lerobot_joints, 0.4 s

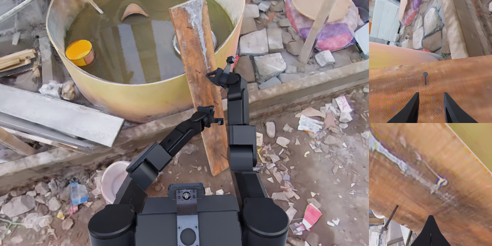R joints -50 3 -1 -57 -52 -8 67, 679 -121 641, 58 66 -47, 7 -62 -78, 0. L joints 41 4 -51 60 -34 -22 -16, 571 -143 501, 70 -56 -44, -56 -5 -83, 28. Camera -8 3 1603, 42 0 -91, -3 -100 -1
{"right_j1.pos": -49.7, "right_j2.pos": 2.8, "right_j3.pos": -1.4, "right_j4.pos": -57.4, "right_j5.pos": -52.1, "right_j6.pos": -7.9, "right_j7.pos": 67.0, "right_grip.pos": 0, "left_j1.pos": 40.6, "left_j2.pos": 3.7, "left_j3.pos": -51.0, "left_j4.pos": 59.7, "left_j5.pos": -34.2, "left_j6.pos": -21.6, "left_j7.pos": -16.3, "left_grip.pos": 28}

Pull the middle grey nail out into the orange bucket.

{"right_j1.pos": -49.7, "right_j2.pos": 3.1, "right_j3.pos": -1.2, "right_j4.pos": -57.6, "right_j5.pos": -51.9, "right_j6.pos": -8.5, "right_j7.pos": 67.1, "right_grip.pos": 0, "left_j1.pos": 41.2, "left_j2.pos": 4.2, "left_j3.pos": -51.1, "left_j4.pos": 59.4, "left_j5.pos": -34.5, "left_j6.pos": -21.7, "left_j7.pos": -16.4, "left_grip.pos": 28}
